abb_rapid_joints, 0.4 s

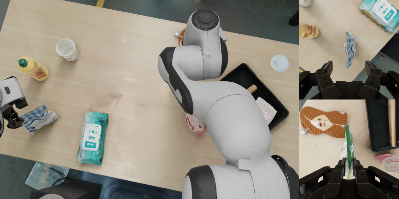R joints 4 32 9 -106 -9 134 23, 617 -116 211, -4 -3 -100, -76 -65 5, 14. L joints 19 -18 9 -163 5 144 30, 318 414 273, 0 0 -100, -78 -63 0, 66. Camera 258 -43 1300, 18 4 -98, 22 -98 0
T_ROB_R: MoveAbsJ [3.7,31.6,9.5,-106.0,-9.1,134.2,23.3], vmax, fine, tool0;
T_ROB_R: g_MoveTo 13.6;
T_ROB_L: MoveAbsJ [18.6,-18.0,9.4,-162.5,4.8,144.4,30.1], vmax, fine, tool0;
T_ROB_L: g_MoveTo 65.6;

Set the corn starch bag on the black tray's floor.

T_ROB_R: MoveAbsJ [-2.2,29.2,10.1,-107.0,-9.0,132.1,10.5], vmax, fine, tool0;
T_ROB_R: g_MoveTo 0.0;
